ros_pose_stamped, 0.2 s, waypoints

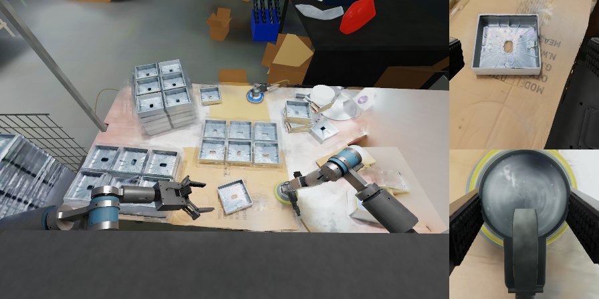R 414 -294 50, 25 4 -97, 18 -98 1, 55. L 319 63 195, 24 -67 -71, -94 -35 1, 92. Base. Camera 56 0 905, 56 1 -83, 1 -100 0
right_pose: {position: {x: 0.4140, y: -0.2937, z: 0.0502}, orientation: {x: -0.988, y: -0.089, z: -0.128, w: 0.008}}
right_gripper: {position: 0.0555}
left_pose: {position: {x: 0.3186, y: 0.0632, z: 0.1950}, orientation: {x: 0.759, y: -0.526, z: 0.312, w: 0.222}}
left_gripper: {position: 0.0920}
base: {forward: 0.0000, left: 0.0000, turn_left: 0.000}

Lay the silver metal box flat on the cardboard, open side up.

right_pose: {position: {x: 0.4141, y: -0.2928, z: 0.0510}, orientation: {x: -0.988, y: -0.089, z: -0.129, w: 0.009}}
right_gripper: {position: 0.0934}
left_gripper: {position: 0.0934}
